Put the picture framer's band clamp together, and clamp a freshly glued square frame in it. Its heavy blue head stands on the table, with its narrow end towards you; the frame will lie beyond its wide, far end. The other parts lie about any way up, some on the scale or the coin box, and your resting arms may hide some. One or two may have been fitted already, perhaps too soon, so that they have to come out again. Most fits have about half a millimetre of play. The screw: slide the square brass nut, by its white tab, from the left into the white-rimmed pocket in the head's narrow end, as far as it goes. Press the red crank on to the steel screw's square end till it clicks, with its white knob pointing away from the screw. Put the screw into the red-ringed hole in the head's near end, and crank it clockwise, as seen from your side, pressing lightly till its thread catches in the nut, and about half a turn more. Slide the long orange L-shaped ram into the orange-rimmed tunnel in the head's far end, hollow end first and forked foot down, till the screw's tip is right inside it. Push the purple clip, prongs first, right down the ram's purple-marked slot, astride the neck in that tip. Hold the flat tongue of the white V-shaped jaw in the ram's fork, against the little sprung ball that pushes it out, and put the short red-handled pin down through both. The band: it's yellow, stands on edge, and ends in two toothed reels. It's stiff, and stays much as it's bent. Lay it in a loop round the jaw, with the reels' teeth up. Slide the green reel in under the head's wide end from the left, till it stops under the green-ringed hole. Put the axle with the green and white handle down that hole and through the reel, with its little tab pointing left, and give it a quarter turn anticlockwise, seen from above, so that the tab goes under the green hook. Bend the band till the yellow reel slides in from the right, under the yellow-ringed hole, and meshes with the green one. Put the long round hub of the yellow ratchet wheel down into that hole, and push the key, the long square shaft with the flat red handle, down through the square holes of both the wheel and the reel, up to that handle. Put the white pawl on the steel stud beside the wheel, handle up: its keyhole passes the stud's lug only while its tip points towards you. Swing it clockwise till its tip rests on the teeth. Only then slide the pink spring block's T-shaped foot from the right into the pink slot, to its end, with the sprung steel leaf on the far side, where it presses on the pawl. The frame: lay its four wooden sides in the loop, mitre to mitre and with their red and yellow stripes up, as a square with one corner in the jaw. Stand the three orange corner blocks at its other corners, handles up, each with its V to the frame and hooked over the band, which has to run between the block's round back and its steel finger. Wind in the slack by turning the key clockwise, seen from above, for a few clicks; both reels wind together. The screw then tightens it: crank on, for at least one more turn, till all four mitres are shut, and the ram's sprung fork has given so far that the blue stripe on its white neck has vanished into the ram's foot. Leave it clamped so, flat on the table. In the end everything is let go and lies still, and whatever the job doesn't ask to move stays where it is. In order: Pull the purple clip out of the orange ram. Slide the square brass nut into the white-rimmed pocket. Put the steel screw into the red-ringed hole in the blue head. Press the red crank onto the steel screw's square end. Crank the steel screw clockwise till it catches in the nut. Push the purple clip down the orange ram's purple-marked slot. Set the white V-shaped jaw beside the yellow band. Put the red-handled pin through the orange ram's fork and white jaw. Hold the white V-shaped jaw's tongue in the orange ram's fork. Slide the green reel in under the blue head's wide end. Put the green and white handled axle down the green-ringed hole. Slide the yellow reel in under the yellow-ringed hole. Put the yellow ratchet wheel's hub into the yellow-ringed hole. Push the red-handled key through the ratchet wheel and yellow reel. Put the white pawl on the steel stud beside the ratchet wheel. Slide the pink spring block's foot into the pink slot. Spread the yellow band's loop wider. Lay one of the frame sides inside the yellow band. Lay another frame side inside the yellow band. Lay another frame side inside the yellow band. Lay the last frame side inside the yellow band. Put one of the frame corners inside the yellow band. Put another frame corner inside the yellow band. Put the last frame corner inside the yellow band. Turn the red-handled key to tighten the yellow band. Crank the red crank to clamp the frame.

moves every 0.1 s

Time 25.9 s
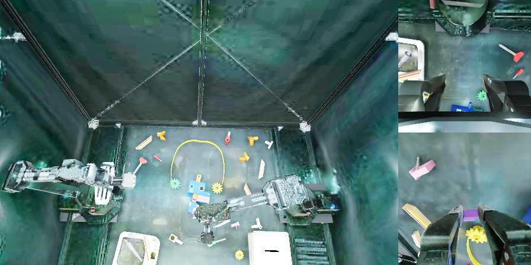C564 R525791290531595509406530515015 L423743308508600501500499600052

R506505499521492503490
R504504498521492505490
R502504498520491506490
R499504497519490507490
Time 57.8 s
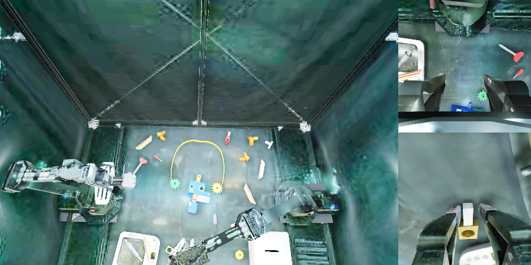C564 R480807249488599506451500413020 L423743308508600501500499600052

R500501500500500500480
R500501500500500500489
R500501500500500500489
R500501500500500500489
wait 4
R500489500
R501477500
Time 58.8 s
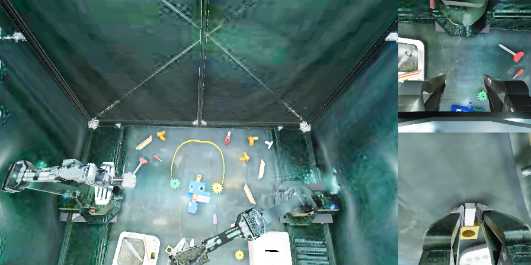C564 R480807249489599506451500413012 L423743308508600501500499600052

R499473501499502502490
R495473501498504505490
R494475502497506507490
R495478503497507507490
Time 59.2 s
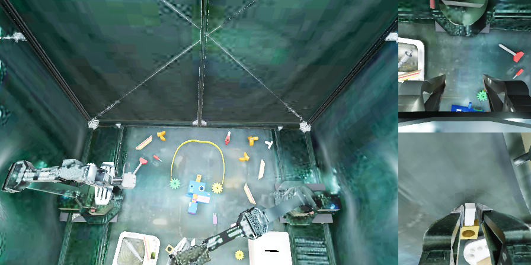C564 R481802250487599506446498416012 L423743308508600501500499600052

R495482504497507507490
R496483504497506507490
R496483504497506507490
R496482503497506507490
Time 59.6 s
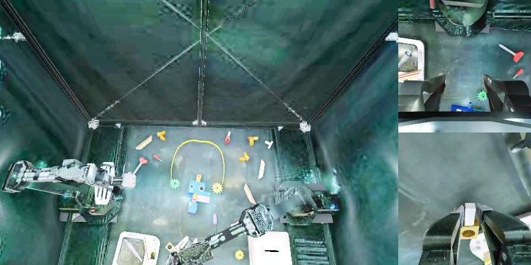C564 R480801251482598505440493420012 L423743308508600501500499600052

R496484503496507507490
R496484504496507507490
R497485504496507508490
R497485505496507508490
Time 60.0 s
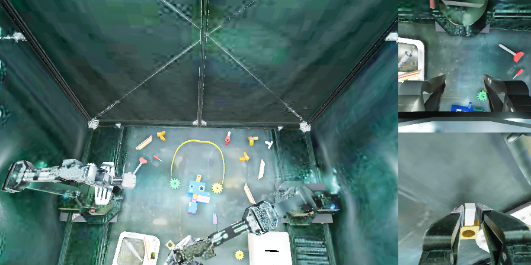C564 R480800253476597503434486427012 L423743308508600501500499600052

R497485505495508509490
R497485506494510509490
R497485508493512510490
R498486509491513511490
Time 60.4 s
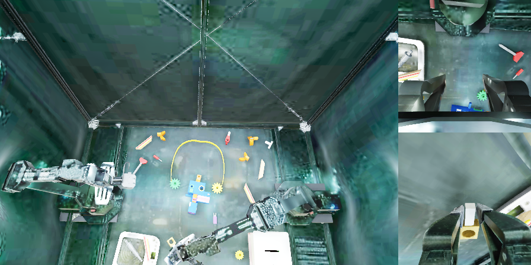C564 R480798255468595500426475438012 L423743308508600501500499600052

R498486509490514512490
R499486509489514513490
R500487508488514513490
R501487507487514512490
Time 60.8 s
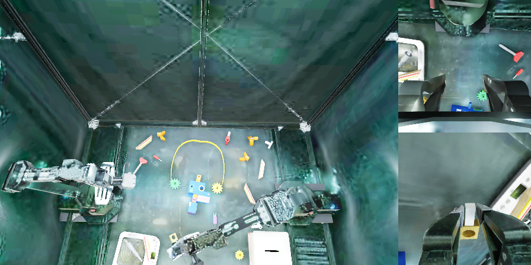C564 R481797259456590495420459456012 L423743308508600501500499600052

R499488505491509509490
R499489504491508508490
R500489504489510509490
R500489503491509508490
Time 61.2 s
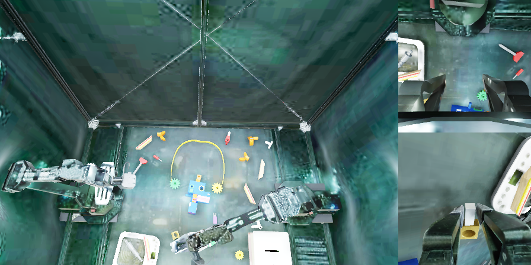C564 R482796260449586492419449470012 L423743308508600501500499600052

R500489503490509508490
R501489503487510509490
R500489502490507508490
R498490502495503505490
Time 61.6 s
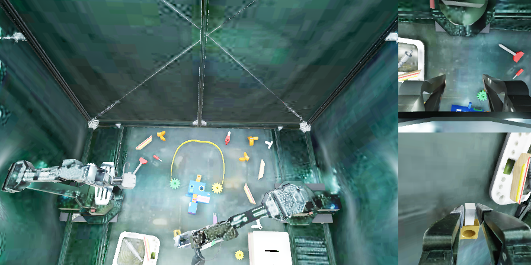C564 R483795262441580488421440485012 L423743308508600501500499600052

R497491500498501503490
R498493499
R498492499
R498492499
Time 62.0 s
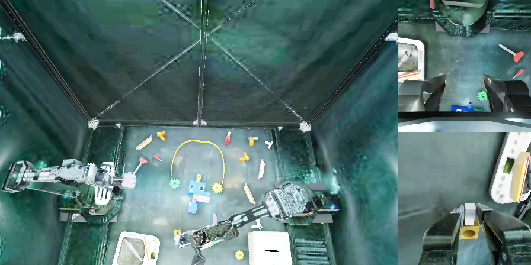C564 R483795262441580488422439486012 L423743308508600501500499600052

R497492498
R497492498
R497492498
R497492498
R497492498
R497493499
R498495499
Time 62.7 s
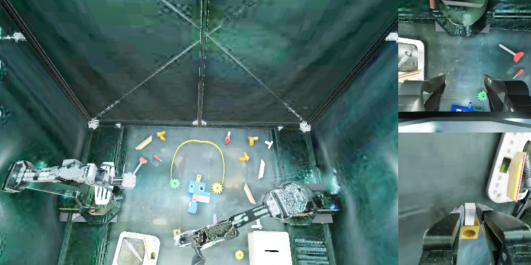C564 R483794262440579487422439487012 L423743308508600501500499600052

R498497499
R498497499
R499498499
R499498499
R499498499
R498498500
R498498500
R498498500
R499498499
R499498499
R499498499
R498498500
R500497501494504503490
R503496502488508506490
R506496504484511507490
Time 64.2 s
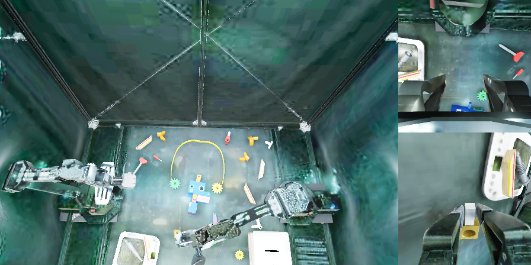C564 R483792262436575485424435495012 L423743308508600501500499600052

R508498505483511506490
R508498504483510506490
R508499503483509506490
R508499502482509505490
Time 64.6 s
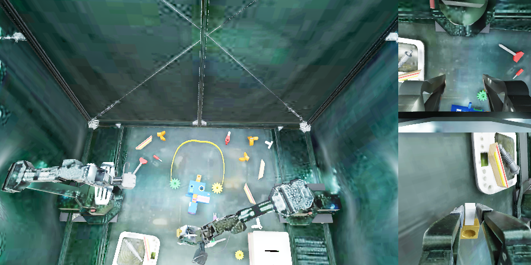C564 R485790263428566478431430519012 L423743308508600501500499600052

R508499502481509505490
R508498501481509504490
R508498500481508504490
R508498500481507504490
